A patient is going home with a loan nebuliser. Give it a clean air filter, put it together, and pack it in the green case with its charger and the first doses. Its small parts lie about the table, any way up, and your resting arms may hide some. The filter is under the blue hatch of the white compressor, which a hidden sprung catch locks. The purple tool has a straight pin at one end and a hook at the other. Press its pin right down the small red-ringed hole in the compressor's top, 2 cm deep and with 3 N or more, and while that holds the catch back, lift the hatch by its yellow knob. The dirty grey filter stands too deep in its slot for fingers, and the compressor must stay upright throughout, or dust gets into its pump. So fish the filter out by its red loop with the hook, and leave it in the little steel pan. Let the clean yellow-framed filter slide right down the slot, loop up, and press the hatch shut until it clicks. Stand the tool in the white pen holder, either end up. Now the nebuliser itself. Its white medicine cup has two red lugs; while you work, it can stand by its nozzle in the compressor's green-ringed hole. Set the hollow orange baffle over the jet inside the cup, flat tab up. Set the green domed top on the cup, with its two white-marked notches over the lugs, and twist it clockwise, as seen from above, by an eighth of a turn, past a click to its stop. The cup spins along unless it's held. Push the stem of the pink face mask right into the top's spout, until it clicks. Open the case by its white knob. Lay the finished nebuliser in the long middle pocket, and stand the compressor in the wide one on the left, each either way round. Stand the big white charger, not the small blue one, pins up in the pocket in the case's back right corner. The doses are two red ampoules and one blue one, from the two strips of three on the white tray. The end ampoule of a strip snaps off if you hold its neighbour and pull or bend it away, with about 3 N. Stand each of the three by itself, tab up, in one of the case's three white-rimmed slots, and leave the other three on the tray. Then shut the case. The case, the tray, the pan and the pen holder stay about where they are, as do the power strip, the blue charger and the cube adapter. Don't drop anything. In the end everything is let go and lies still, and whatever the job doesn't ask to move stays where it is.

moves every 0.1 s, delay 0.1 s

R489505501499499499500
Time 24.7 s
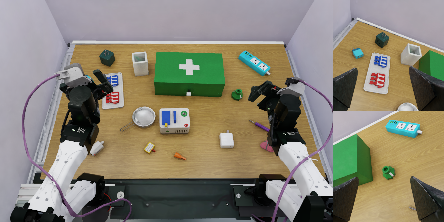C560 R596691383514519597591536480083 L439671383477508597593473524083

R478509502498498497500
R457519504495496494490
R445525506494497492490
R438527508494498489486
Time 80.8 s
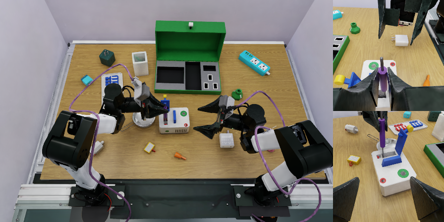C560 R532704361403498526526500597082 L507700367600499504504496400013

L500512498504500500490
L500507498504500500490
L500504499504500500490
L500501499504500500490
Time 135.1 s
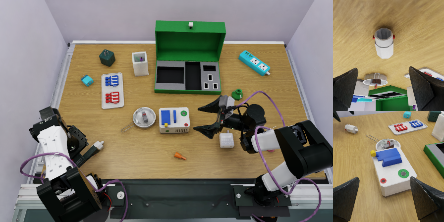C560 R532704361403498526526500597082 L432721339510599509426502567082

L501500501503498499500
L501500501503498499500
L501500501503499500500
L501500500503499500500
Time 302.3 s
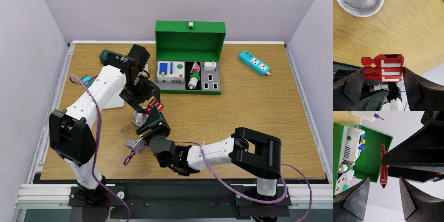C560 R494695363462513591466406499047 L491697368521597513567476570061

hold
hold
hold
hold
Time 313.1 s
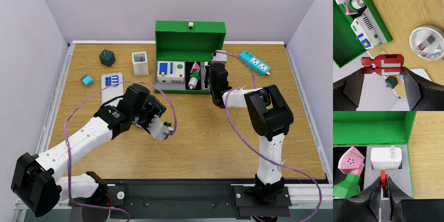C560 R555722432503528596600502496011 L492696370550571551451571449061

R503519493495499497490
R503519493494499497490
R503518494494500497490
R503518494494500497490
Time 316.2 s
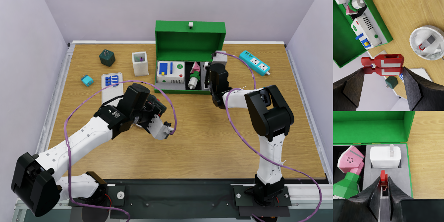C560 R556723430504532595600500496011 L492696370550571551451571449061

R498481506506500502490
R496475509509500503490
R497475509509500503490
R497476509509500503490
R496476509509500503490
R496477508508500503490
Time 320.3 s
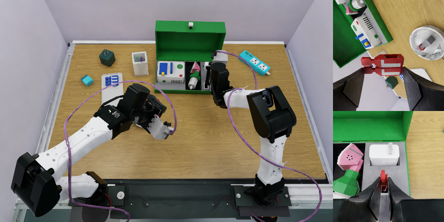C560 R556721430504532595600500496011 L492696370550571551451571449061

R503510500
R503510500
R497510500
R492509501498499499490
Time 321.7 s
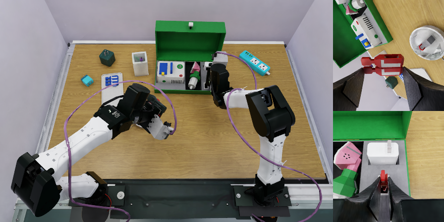C560 R557723430504532595600500496011 L492696370550571551451571449061

R498516501
R498516501
R498516501
R498515501
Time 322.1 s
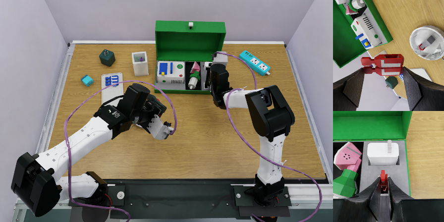C560 R557723430504531595600500496011 L492696370550571551451571449061

R499515501
R499515500
R499515500
R499515500
R499515500
R499512500
R499509500499500500490
R500506500
R500503500
R500499499
R500495499
R500490499
R500485499
R500485499
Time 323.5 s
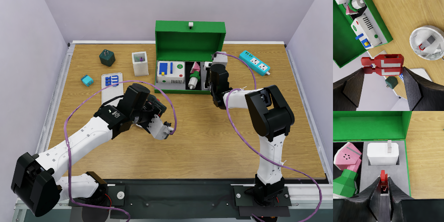C560 R557723430504532595600500496011 L492696370550571551451571449061

R500484500
R500483501
R500483502
R501483503
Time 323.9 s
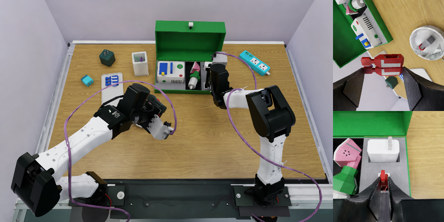C560 R556723429503534594600499497011 L492696370550571551451571449061

R501486504503501501490
R500490504503501500490
R501495503
R501498502
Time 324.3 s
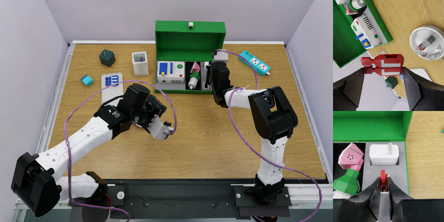C560 R557720430504533594600500496011 L492696370550571551451571449061

R500498502
R500499502
hold
hold
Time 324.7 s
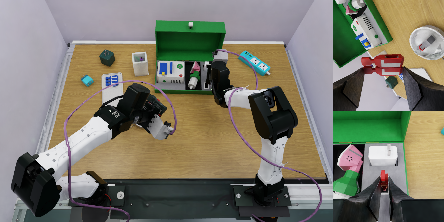C560 R557719430504532595600500496011 L492696370550571551451571449061

hold
hold
hold
hold
R500502500
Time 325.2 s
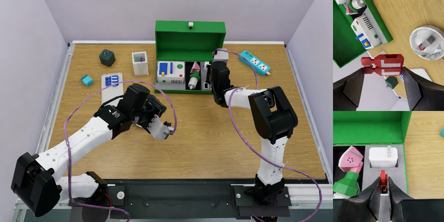C560 R557719430504531595600500496011 L492696370550571551451571449061

R500503500
R500503500
R500503500
R499506500498500501490
R498508501496499501490
R499508501496499501490
R499510499496499500490
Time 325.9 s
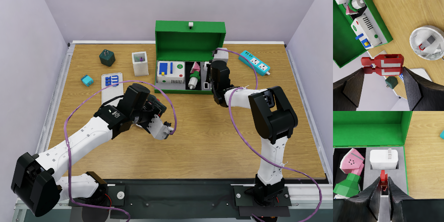C560 R556717432504530595600500496011 L492696370550571551451571449061

R500514497495499500490
R500516496495499500490
R500516496495499500490
R500516496495499500490
R500515496495499500490
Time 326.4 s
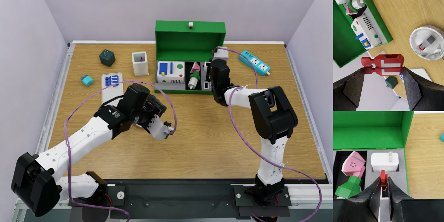C560 R556718431504531595600500496011 L492696370550571551451571449061

R500511496496499500490
R500506497
R500503498
R500501499
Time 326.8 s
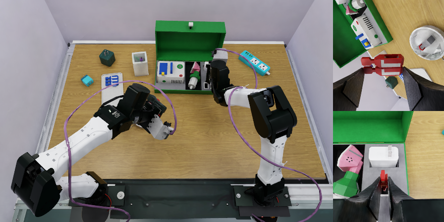C560 R556720431504534594600499496011 L492696370550571551451571449061

hold
hold
hold
R501505499499501500490
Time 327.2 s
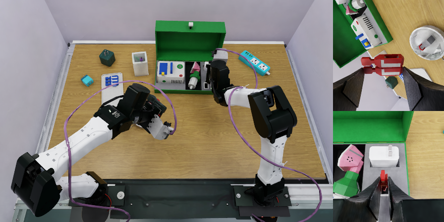C560 R556720431503534594600500496011 L492696370550571551451571449061

R501510499498501499490
R502511499
R503511499
R503508499
R503505499
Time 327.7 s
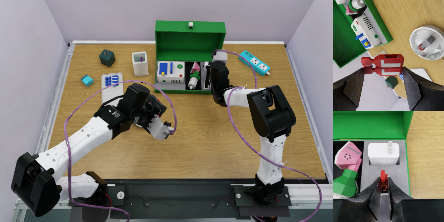C560 R557723431504535593600500496011 L492696370550571551451571449061

R498505499
R493505499499499499490
R493505499
R494506499
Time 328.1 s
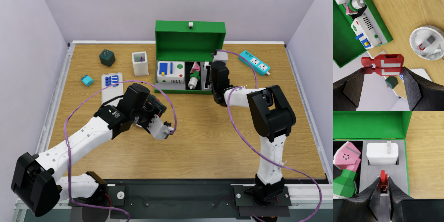C560 R557723431504536593600500496011 L492696370550571551451571449061

R498507499
R501508500498500499490
R498511499501500499490
R496512500504500500490
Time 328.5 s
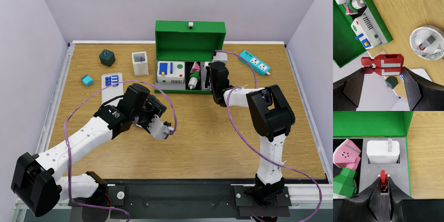C560 R557725430503537593600500497011 L492696370550571551451571449061

R496509500505500500490
R496506499504500500490
R497501499503500500490
R497502499
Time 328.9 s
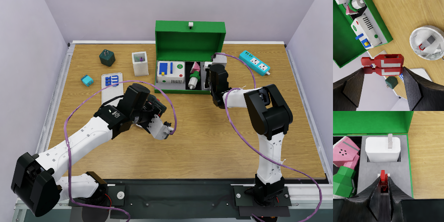C560 R556727431503535594600500496011 L492696370550571551451571449061

R497502499
R496502499
R498502500
hold
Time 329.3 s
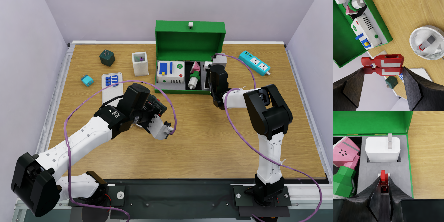C560 R556727431504534594600501496011 L492696370550571551451571449061

hold
hold
R499502500
R498502500
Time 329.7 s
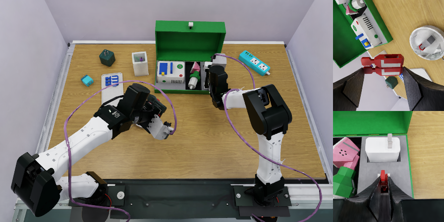C560 R556727430504533594600500495011 L492696370550571551451571449061

R498502500
R498502500
R499502500
hold
R499502500500499499514
R499502500500499499510
R499502500500499499509
R500502498
R500502498
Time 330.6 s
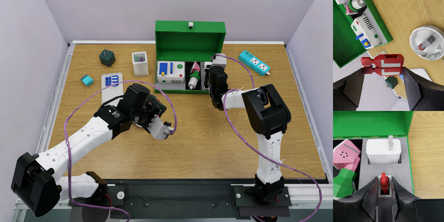C560 R556727431504531595600501495021 L492696370550571551451571449061

R500502498
R501499488
R501496479
R499488468498499500500
R497481462498498501500
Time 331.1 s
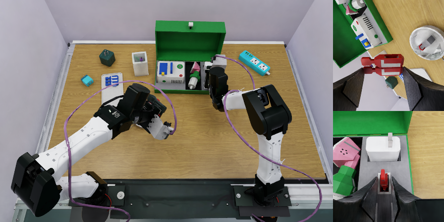C560 R556727427503532595600500496021 L492696370550571551451571449061

R492459464499496505500
R488437470502494509500
R483419474505493514512
R479414473506491517512
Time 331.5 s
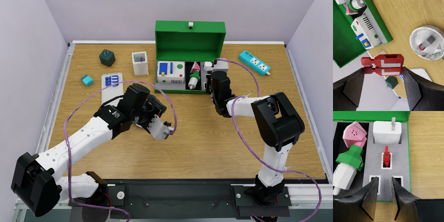C560 R553710417496531595600505503028 L492696370550571551451571449061

R475431464503488518523
R471448457500484519515
R466465448498480522511
R461472442498477525500
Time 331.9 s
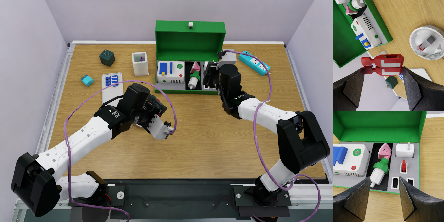C560 R547695407481526595597519515046 L492696370550571551451571449061

R452480431497472530500
R444482424498468533500
R440484421497464535500
R438482421498463536500
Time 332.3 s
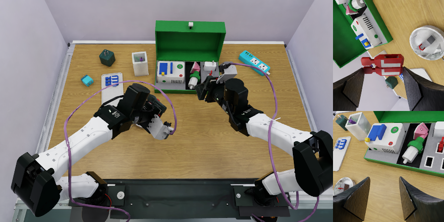C560 R533696386450523583582542538046 L492696370550571551451571449061

R445481431499466534500
R452480439499470531500
R459481452501475526500
R462486461501478523500
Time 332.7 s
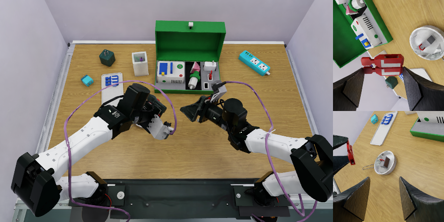C560 R517700366422511561553564556046 L492696370550571551451571449061

R466487475501484518500
R469483486502488515500
R474476498504493512500
R475472505505496511500
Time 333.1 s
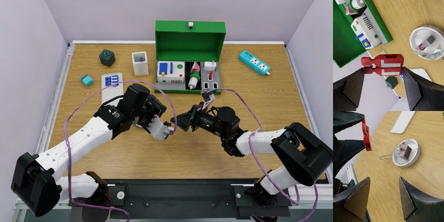C560 R510704361415508552543569558046 L492696370550571551451571449061

R480469508506498510500
R486469506506499509500
R492472504505500508500
R494474504504500507500
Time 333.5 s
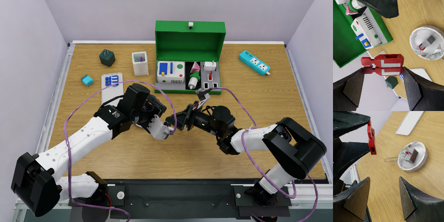C560 R507702362414506551540569560046 L492696370550571551451571449061

R494475504504500507500
R495475504504500507500
R495477504504500506500
R497483502503500505500
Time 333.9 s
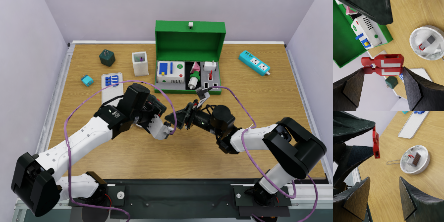C560 R506699363414501551537570561046 L492696370550571551451571449061

R499490500502500503500
R500495500
R501498500
hold
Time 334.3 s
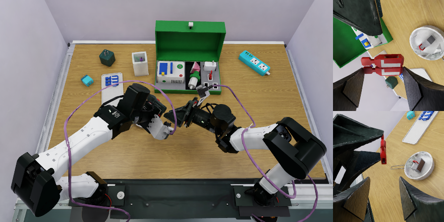C560 R505696363414498551535570563046 L492696370550571551451571449061

hold
hold
hold
hold
hold
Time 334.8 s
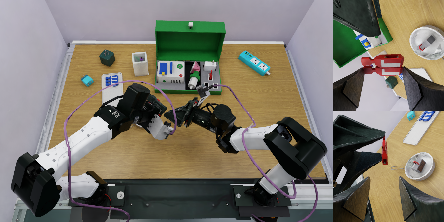C560 R505696363414498551535570563046 L492696370550571551451571449061

hold
R492501505500500499479
R483500511500499500479
R476500516500499500485
R473507517
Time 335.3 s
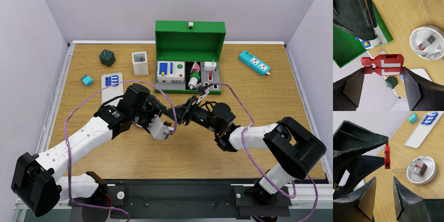C560 R502693365414494550533569565026 L492696370550571551451571449061

R476511513497500497500
R479511511497500497500
R483511509497501497500
R486514508496502496500
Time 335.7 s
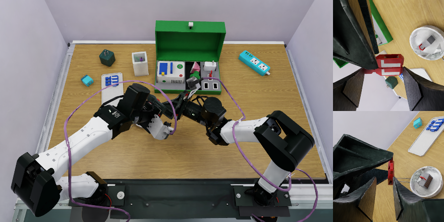C560 R495691368413493548531568566026 L491696371548571552451571449061

R491515506496502496500 L502501499
R493515505496502496500 L504500498499503498490
R495514504497501496500 L506500497499503498490
R495514504497501497500 L506500497499503498490
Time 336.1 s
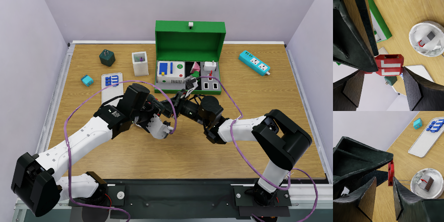C560 R494691369413494549532569565026 L490696371547571553451570448061

R495514504497501497500 L506500497499503498490
R495514504497501497500 L506500497499503498490
R496514504497501497500 L506500497500503498490
R498512503497501497500 L508498497500504497490
